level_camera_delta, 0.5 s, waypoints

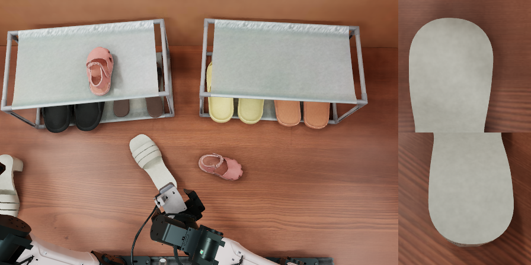R -76 852 41, -35 76 55, 84 -1 54, 88. L -613 830 134, 2 97 25, 100 -2 0, 90. Camera 969, 0 96 28, 100 0 0

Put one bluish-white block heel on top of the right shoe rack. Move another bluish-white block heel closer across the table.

R500498499500500501501 L491498500501502501501
